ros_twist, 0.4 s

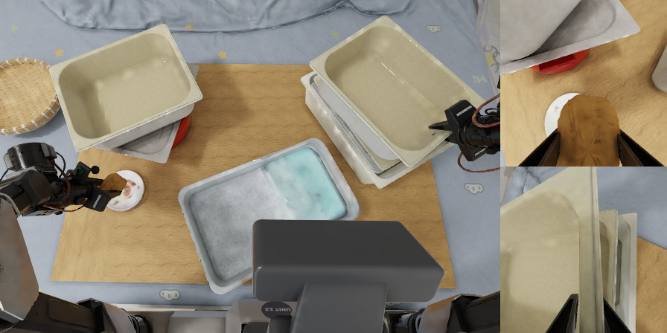R 413 -372 248, 43 8 -90, -75 -53 -40, 16. L 308 408 145, 28 -17 -95, -54 -84 -1, 44. Camera 178 52 763, 29 0 -96, -1 -100 0

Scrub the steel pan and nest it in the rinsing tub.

right_twist: {linear: {x: 0.020, y: -0.025, z: -0.011}, angular: {x: -0.01, y: 0.01, z: -0.20}}
right_gripper: {position: 0.000}
left_twist: {linear: {x: 0.003, y: 0.000, z: 0.004}, angular: {x: 0.00, y: -0.02, z: 0.01}}
left_gripper: {position: 0.028}
